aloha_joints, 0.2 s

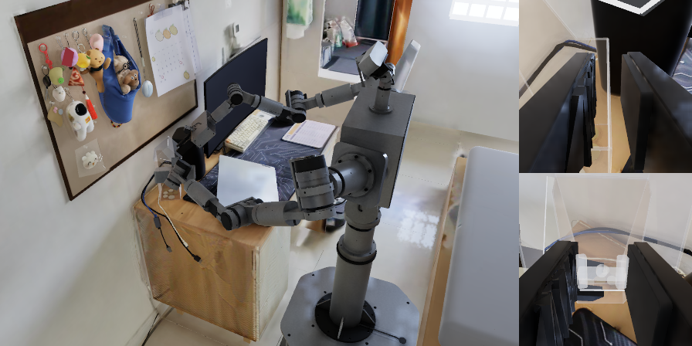R joints 165 -92 -94 -49 18 68 4, 656 -10 218, 65 37 -67, 49 -87 0, 25. L joints 24 101 -94 -34 -56 40 56, 668 13 139, 46 -80 -39, -87 -49 -1, 14. Camera -168 1226 1098, 31 -77 -56, -93 -37 0
[0.420, 1.758, -1.633, -0.593, -0.984, 0.701, 0.971, 0.20, 2.877, -1.610, -1.643, -0.855, 0.308, 1.178, 0.070, 0.35]

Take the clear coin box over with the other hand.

[0.415, 1.759, -1.641, -0.572, -0.997, 0.696, 0.993, 0.16, 2.877, -1.610, -1.643, -0.855, 0.308, 1.178, 0.070, 0.16]
